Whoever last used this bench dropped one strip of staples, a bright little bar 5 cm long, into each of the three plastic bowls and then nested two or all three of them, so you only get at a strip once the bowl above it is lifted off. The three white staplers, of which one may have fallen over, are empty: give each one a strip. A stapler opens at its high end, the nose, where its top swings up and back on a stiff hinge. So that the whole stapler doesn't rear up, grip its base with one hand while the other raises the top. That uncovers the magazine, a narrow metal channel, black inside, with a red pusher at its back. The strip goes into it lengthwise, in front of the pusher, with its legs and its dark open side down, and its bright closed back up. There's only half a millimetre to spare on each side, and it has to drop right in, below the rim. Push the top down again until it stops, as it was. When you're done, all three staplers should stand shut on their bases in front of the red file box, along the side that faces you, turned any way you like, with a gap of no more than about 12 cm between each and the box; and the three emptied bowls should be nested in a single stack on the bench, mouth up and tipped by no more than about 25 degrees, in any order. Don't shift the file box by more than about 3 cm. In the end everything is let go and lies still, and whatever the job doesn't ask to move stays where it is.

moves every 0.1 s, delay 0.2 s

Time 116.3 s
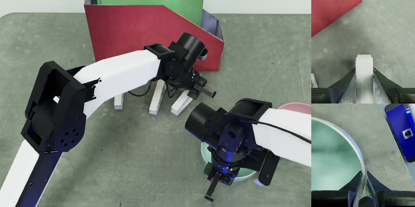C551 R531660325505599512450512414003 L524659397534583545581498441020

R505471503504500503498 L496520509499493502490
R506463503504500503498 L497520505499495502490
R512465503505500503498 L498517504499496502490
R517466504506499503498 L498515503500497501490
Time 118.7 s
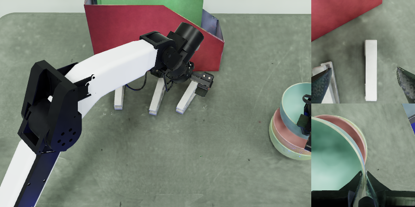C551 R577636339506599511449513415003 L514651391527585546586500450087

R499498502 L486482482
R499498502 L486483482
R499497502 L486483481
R500498501 L486484481
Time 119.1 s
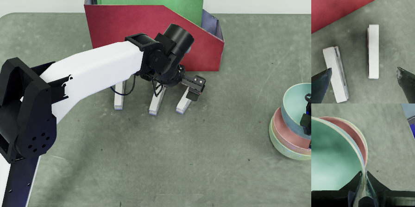C551 R576636339505599511450512414003 L509647385527585546586500450087

L486484481
L486484481
L486483481
L487484482
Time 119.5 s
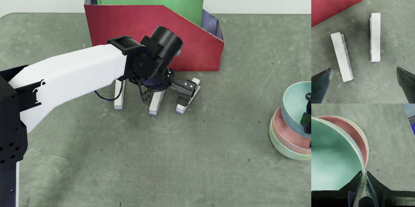C551 R576635339505599512450512414003 L502643377527585546586500450087

L488487485
L490490487
L494493492
L496493493
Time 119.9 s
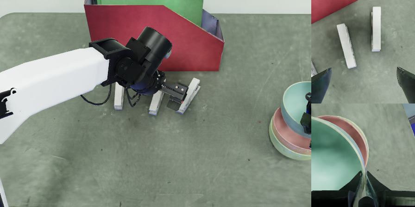C551 R576635339505599512450512414003 L497638372528584547586500450087

L495494492
L495493492
L495493493
L496493493
